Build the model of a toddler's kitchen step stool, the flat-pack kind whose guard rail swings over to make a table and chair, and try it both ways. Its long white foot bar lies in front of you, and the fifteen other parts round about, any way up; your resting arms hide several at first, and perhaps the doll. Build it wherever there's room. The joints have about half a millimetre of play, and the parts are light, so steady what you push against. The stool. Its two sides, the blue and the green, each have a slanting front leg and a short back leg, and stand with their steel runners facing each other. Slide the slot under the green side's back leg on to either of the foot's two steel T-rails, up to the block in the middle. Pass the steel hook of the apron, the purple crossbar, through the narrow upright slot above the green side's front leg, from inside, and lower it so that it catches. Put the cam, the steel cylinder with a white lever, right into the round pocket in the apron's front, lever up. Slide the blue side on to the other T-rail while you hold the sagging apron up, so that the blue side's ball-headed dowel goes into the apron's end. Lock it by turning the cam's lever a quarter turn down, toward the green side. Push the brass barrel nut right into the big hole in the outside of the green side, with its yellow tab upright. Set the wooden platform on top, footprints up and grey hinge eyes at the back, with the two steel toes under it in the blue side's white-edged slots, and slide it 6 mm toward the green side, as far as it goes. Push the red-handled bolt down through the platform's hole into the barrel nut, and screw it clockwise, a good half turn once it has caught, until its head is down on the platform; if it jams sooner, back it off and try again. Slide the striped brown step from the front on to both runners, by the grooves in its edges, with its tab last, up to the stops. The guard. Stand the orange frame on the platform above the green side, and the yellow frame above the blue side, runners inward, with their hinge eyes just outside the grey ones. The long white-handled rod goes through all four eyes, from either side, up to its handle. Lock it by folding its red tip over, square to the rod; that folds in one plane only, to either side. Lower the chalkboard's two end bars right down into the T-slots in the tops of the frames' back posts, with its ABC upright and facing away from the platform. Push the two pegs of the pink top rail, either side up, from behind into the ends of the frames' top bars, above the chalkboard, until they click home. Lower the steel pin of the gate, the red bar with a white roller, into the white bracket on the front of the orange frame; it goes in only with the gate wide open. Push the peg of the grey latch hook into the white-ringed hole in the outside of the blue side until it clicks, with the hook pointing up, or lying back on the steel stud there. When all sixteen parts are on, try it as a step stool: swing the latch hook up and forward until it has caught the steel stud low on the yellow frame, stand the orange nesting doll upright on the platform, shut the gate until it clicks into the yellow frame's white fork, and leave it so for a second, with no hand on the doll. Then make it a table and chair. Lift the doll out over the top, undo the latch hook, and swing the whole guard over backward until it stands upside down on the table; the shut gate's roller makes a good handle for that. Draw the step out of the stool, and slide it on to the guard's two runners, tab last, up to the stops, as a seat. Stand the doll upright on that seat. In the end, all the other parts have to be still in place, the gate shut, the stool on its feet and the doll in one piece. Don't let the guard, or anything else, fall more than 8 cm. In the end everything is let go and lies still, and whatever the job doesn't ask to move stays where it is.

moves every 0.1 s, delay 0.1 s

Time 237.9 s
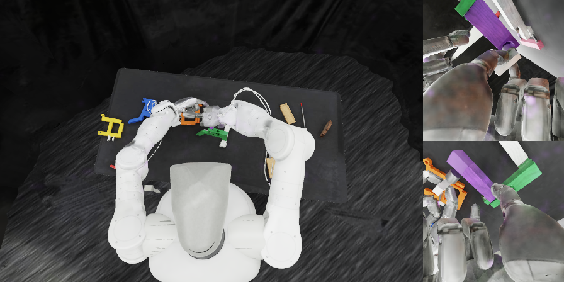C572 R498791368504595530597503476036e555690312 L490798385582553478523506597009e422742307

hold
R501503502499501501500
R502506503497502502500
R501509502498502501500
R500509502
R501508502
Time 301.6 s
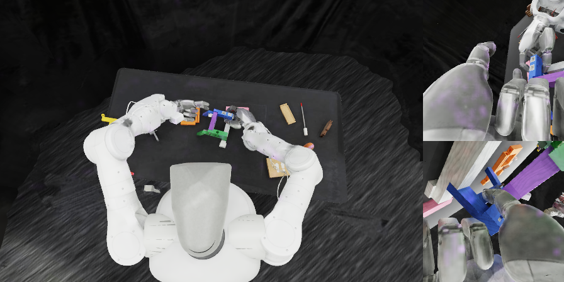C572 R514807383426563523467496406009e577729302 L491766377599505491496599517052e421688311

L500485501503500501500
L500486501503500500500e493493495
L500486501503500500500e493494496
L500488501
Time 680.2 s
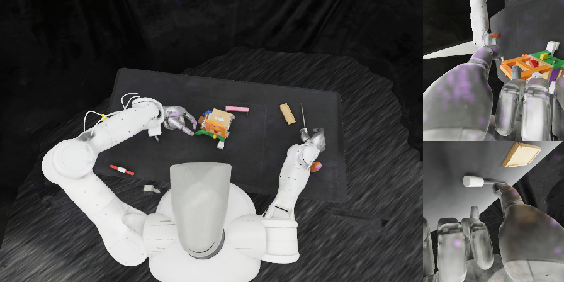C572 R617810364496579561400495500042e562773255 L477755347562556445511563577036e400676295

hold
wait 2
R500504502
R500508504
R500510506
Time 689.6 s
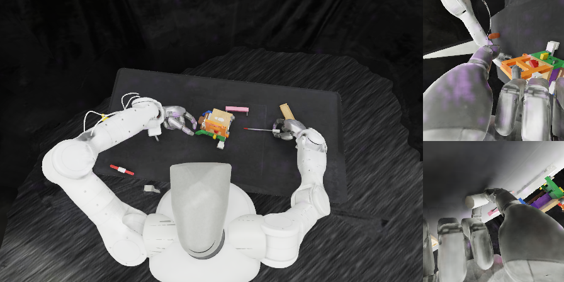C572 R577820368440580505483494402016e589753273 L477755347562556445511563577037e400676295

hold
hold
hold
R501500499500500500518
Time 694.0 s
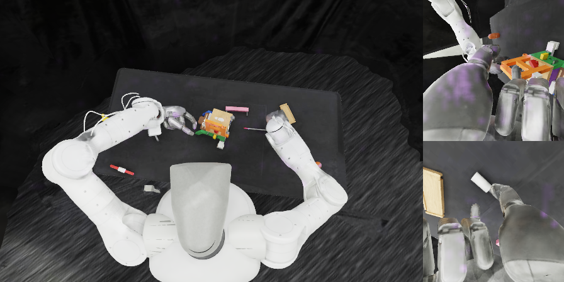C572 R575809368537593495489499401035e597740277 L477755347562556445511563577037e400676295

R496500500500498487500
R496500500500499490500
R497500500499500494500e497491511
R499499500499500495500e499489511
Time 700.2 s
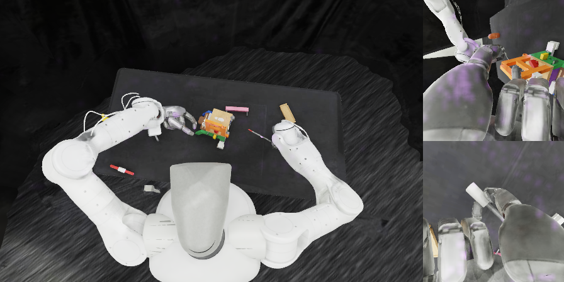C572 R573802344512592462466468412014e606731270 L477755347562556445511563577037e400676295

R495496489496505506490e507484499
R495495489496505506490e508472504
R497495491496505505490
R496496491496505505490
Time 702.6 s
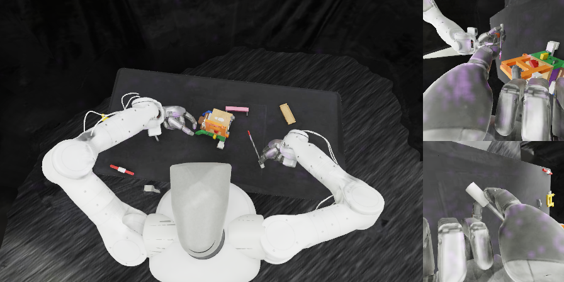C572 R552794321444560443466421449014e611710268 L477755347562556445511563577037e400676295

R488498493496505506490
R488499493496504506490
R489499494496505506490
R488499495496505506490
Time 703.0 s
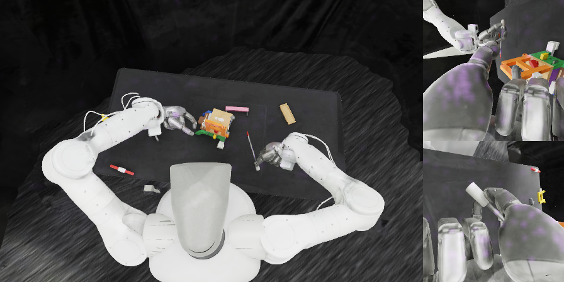C572 R547793319435552445470415456014e612711267 L477755347562556445511563577037e400676295

R487499494496505506490e499495505
R487499494496505506490e498494506
R487498495496504506490
R492499497497502504490
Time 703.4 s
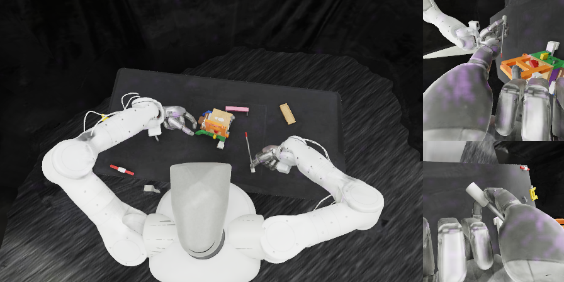C572 R542793317426542447475410463014e611710268 L477755347562556445511563577037e400676295

R492500497498503504490
R488499496497505505490
R487499495496505506490
R487499495496504506490
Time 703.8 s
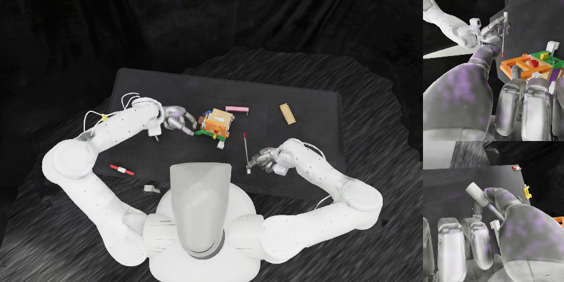C572 R537792315421534450480407468014e611710269 L477755347562556445511563577037e400676295

R491500497497503504490e497496507
R490500497497503504490e497496508
R487499498497504505490
R486500496497504505490
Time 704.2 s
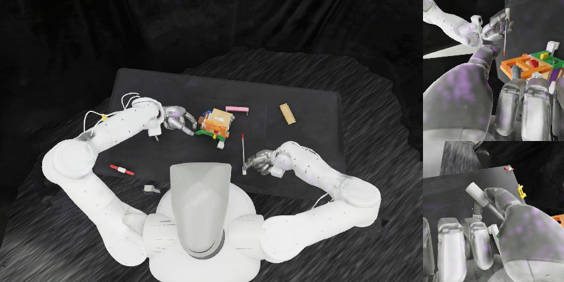C572 R532792314416526453485405474014e610710271 L477755347562556445511563577037e400676295

R487500496496504505490
R489500497497504505490
R489500497497504504490
R487500497497504505490
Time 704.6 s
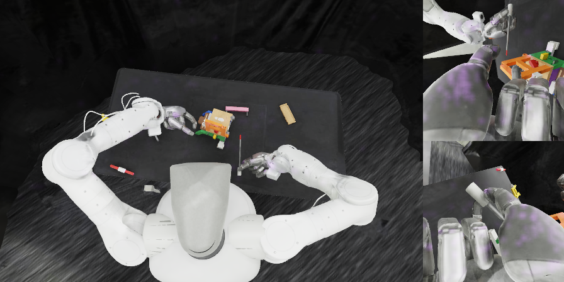C572 R527792313411517457491403479014e610711272 L477755347562556445511563577037e400676295

R486500497497504505490e496501509
R486500497496504505490e495500509
R487499498497503505490
R487500498497503505490
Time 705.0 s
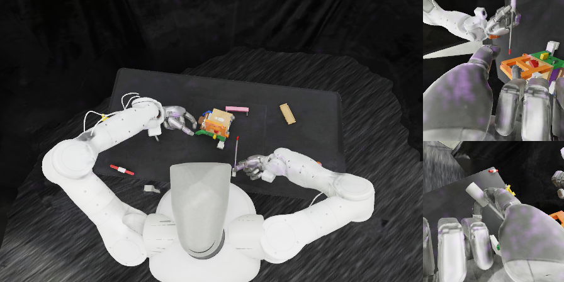C572 R522792312408508462498401484014e608712275 L477755347562556445511563577037e400676295

R486501499497504505490
R486501499497504504490
R486501498497504504490
R486500498497503505490
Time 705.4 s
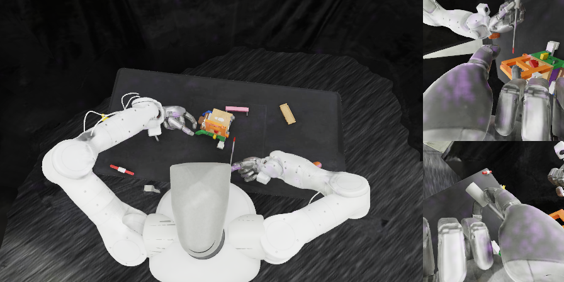C572 R516792311406500467504401489014e607715277 L477755347562556445511563577037e400676295

R490500499498502504490
R491500500498502503490
R490501500498502502490
R490501500498502502490
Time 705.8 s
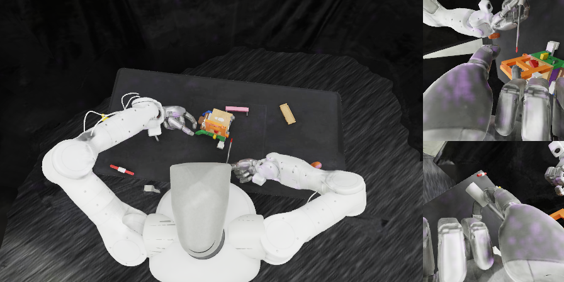C572 R511792311405494470509401492014e605717279 L477755347562556445511563577037e400676295

R491500501498502503490
R493501501499502503490
R493501500499502502490
R493500500
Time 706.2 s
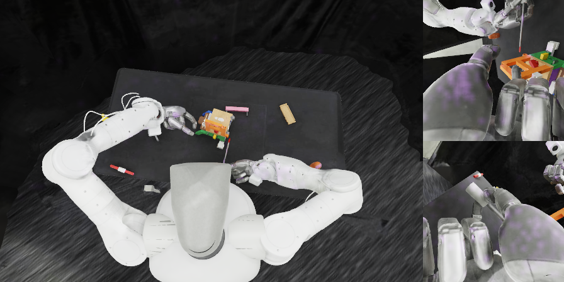C572 R508793311404490473512401494014e604719280 L477755347562556445511563577037e400676295

R494500500499501502490
R495500500
R495500500499501501490
R496500500
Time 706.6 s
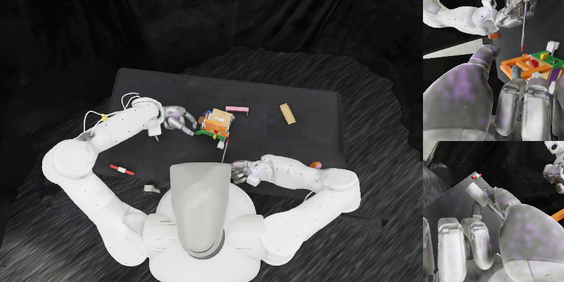C572 R506793311404488475514401495014e603720282 L477755347562556445511563577037e400676295

R496500500499501501490
R496500501
R496501501500501501490
R497501500
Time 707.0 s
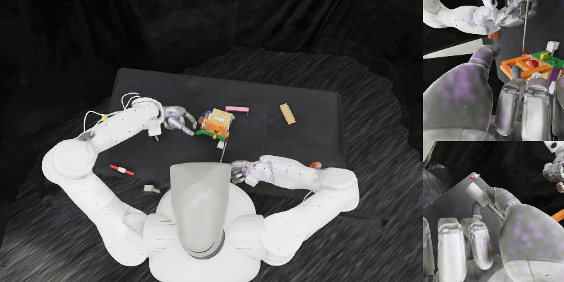C572 R504793312404486476515401496014e602721282 L477755347562556445511563577037e400676295

R497500500499501501490
R496500501
R496500501499501501490
R496500500
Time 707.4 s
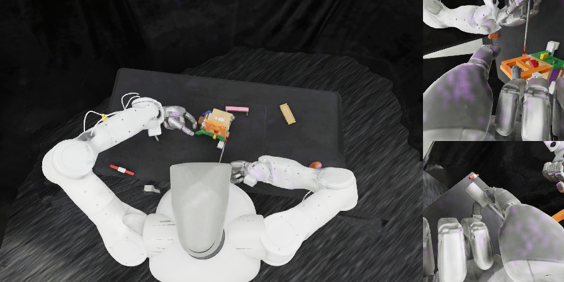C572 R503793312404485477516401497013e602722283 L477755347562556445511563577037e400676295

R496501500500501501490
R496500501
hold
hold
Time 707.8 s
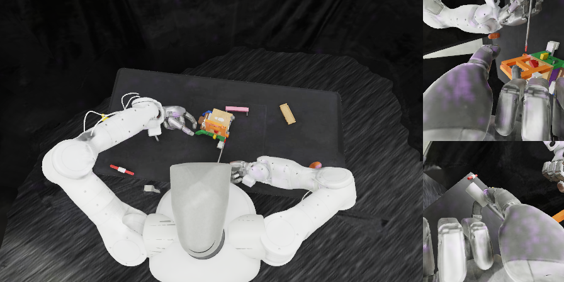C572 R501793312404484478517402497013e601723283 L477755347562556445511563577037e400676295

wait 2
R500500501
R500501503500501500490
R500501503
R501500503500501500490
R501500503500502500490
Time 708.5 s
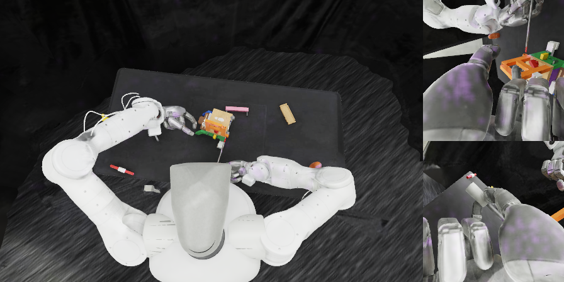C572 R501793313404484479517402497013e601723284 L477755347562556445511563577037e400676295

R500501502
hold
hold
hold
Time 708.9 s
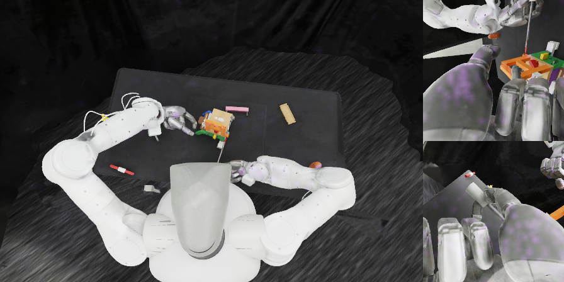C572 R501794314403484481517402496013e601723284 L477755347562556445511563577037e400676295

hold
R500500501
R501500502
R501500502
R501500503
R501499503
R501499503
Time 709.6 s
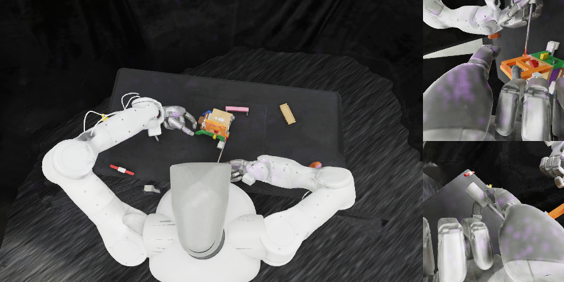C572 R502794315403484481517402496013e601723284 L477755347562556445511563577037e400676295

R501500503
R501500503
R501500503
R501500503500500501490
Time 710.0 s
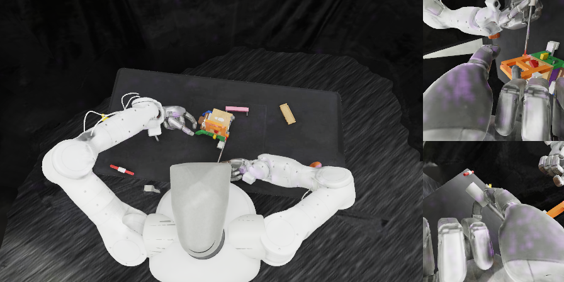C572 R502794316403484481517402496013e601723284 L477755347562556445511563577037e400676295

R501500503
R501500504
R501499504
R501499503
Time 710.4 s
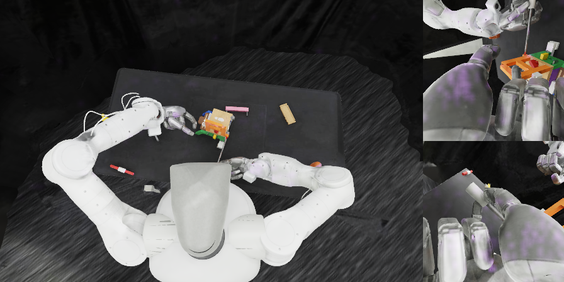C572 R503794318403483481518402496013e600723284 L477755347562556445511563577037e400676295

R501500503
R501500503
R501499502
R501499503
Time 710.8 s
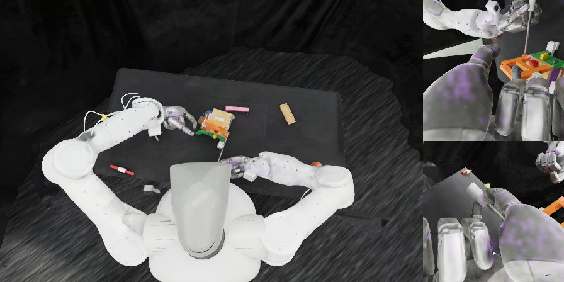C572 R503793319403483481518402496013e600723285 L477755347562556445511563577037e400676295

R501500503
R501500503
R501500502
R501500502
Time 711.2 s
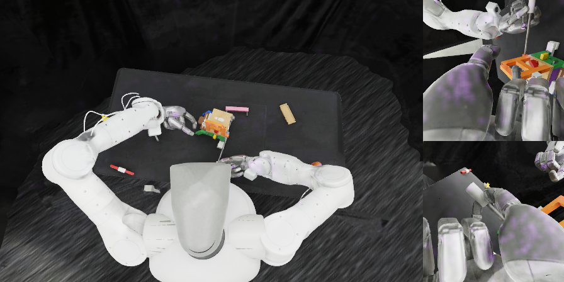C572 R504794320403483481518402496013e600723285 L477755347562556445511563577037e400676295

R501500503
R501500504
R500500503
R500500502
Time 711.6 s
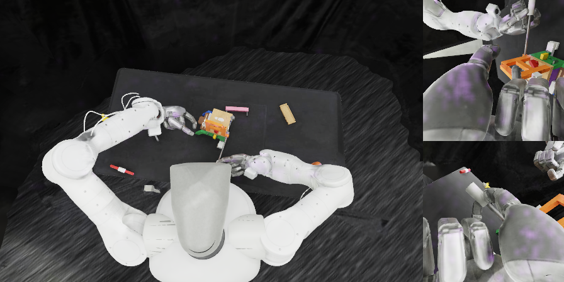C572 R504794321403483481518402496013e600723285 L477755347562556445511563577037e400676295

R501500502
hold
hold
hold
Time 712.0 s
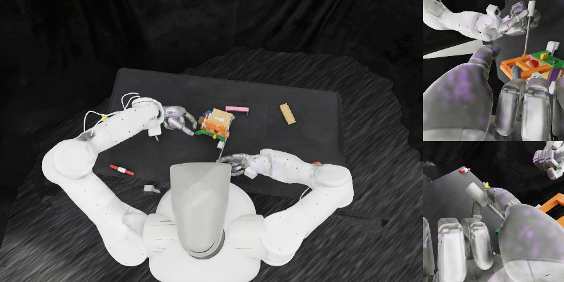C572 R504794322403483481518402496013e599723285 L477755347562556445511563577037e400676295

hold
R501500502
R501500505
R502500508
R503500510
R502500507
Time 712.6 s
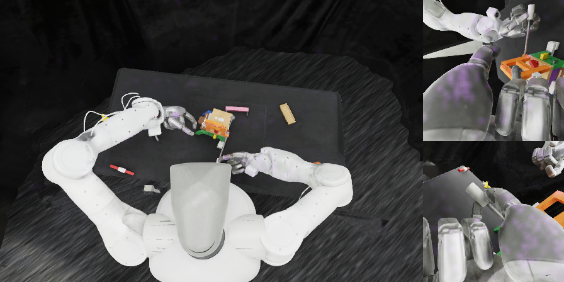C572 R505794324403483481518402496013e599723286 L477755347562556445511563577037e400676295

R502500506
R503499508499500499490
R502499507
R502500506
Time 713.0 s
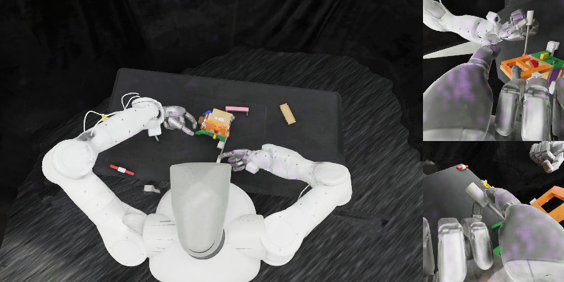C572 R506793327403483481517402497013e598723287 L477755347562556445511563577037e400676295

R502500506
R502500507
R501500505
R501500504
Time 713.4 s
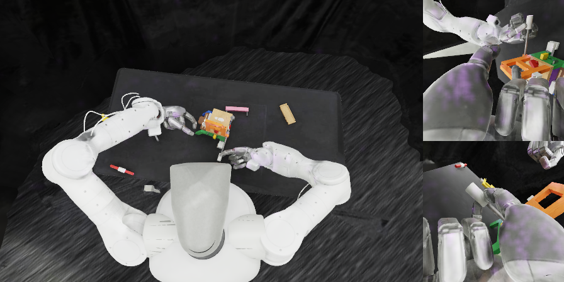C572 R507794330403484481517402497013e598723288 L477755347562556445511563577037e400676295

R501500504
R501500505
R501500504
R501500504
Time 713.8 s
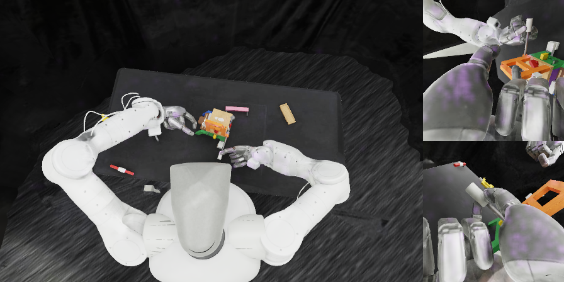C572 R508794332403484481517402497013e597723288 L477755347562556445511563577037e400676295

R501500504
R501500503500500499490
R501500503
R501500503
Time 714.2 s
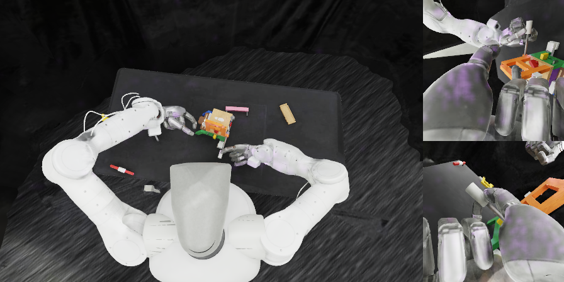C572 R508794333403484481517401497013e597723289 L477755347562556445511563577037e400676295

R501500503
R501500504
R501500503
R501500503
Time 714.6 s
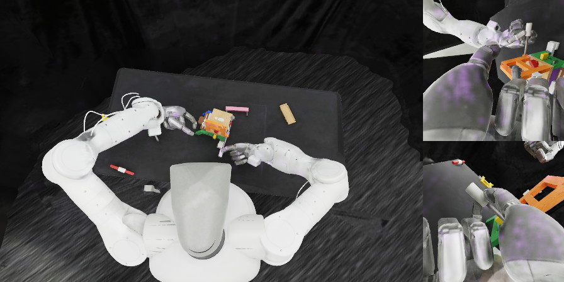C572 R509794335403484481516401497013e596723289 L477755347562556445511563577037e400676295

R501500503
R501500503
R501500502
hold
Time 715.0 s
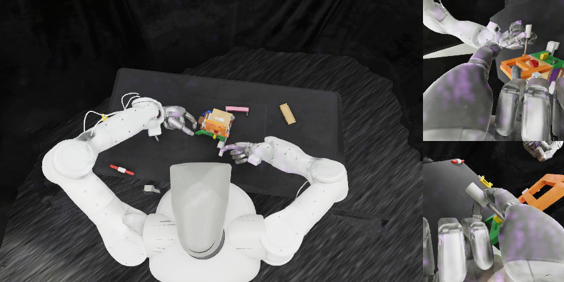C572 R509794336403484481516401497013e596723290 L477755347562556445511563577037e400676295

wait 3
R500500501
R500499502
R501499503
R501500504
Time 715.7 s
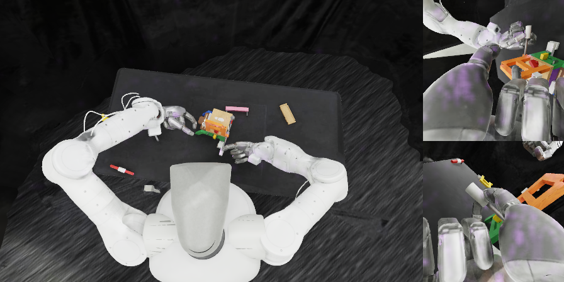C572 R509794336403484481516401497013e596723290 L477755347562556445511563577037e400676295

R501500504
R501500503
R501500503
R501500503
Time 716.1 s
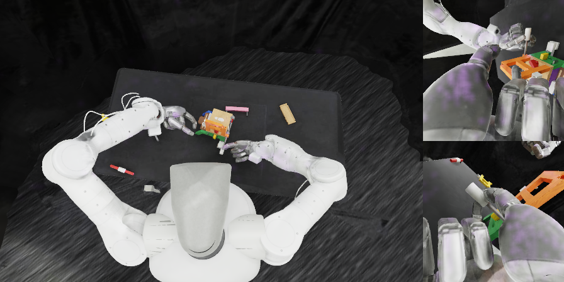C572 R510794338403484481516401497013e595723290 L477755347562556445511563577037e400676295

hold
R500500502
R501500503
R500499502
